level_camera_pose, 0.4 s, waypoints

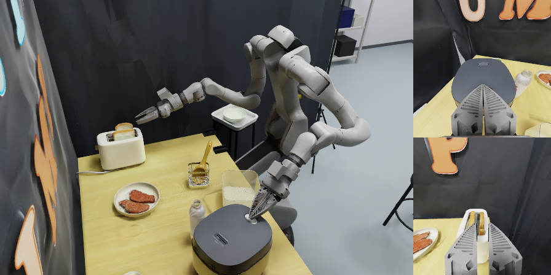R -349 901 1480, -90 35 -27, -29 0 96, 34. L 163 906 828, -64 55 -54, -64 0 77, 0. Camera 1123, 0 56 83, 100 0 0
R413725620410535473471500596034 L541727457436555446436500577000

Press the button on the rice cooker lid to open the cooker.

R413725620410535473471500596033 L541727458436556447436500577000
